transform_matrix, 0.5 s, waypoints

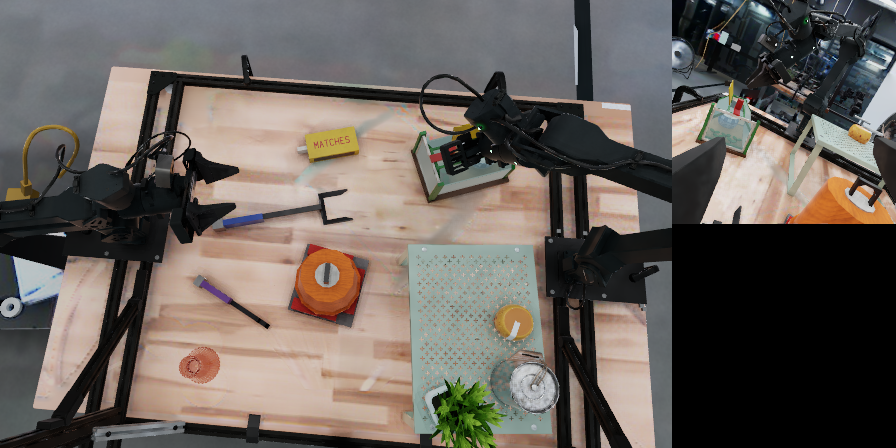R 199 -201 172, 45 25 -86, -48 88 1, 34. L 46 223 228, 20 -98 9, -89 -15 43, 80. Camera -200 25 1005, 25 2 -97, 9 -100 1
right matrix: -0.754 -0.475 0.453 0.199 -0.404 0.880 0.251 -0.201 -0.518 0.006 -0.855 0.172; gripper: 0.034
left matrix: 0.407 -0.891 0.201 0.046 0.162 -0.146 -0.976 0.223 0.899 0.430 0.085 0.228; gripper: 0.080

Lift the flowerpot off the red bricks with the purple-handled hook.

right matrix: -0.683 -0.505 0.528 0.183 -0.399 0.863 0.308 -0.191 -0.612 0.000 -0.791 0.153
